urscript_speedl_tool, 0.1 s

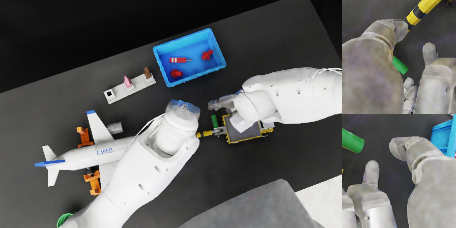R 127 947 215, -75 64 -15, -63 -77 -11, 24, tips -42 -82 195, -37 -112 194, -19 -80 96, 0 -82 92, 20 -87 81. L 58 927 145, 6 95 -30, -5 30 95, 28, tips -43 82 196, -41 116 196, -17 78 100, 1 80 93, 21 83 84. Camera 998, 0 98 20, 100 0 0

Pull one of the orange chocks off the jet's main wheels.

speedl(in_tool([0.000, 0.000, 0.000, 0.00, 0.00, 0.00]), a=5) # right
rq_move(185) # right
set_thumb([0.000, 0.000, 0.000]) # right
set_index([0.000, 0.000, 0.000]) # right
set_middle([0.000, 0.000, 0.000]) # right
set_ring([0.000, 0.000, 0.000]) # right
set_little([0.000, 0.000, 0.000]) # right
speedl(in_tool([0.027, -0.023, -0.056, -0.04, -0.10, -0.04]), a=5) # left
rq_move(174) # left
set_thumb([0.000, 0.000, 0.000]) # left
set_index([0.000, 0.000, 0.000]) # left
set_middle([0.000, 0.000, 0.000]) # left
set_ring([0.000, 0.000, 0.000]) # left
set_little([0.000, 0.000, 0.000]) # left
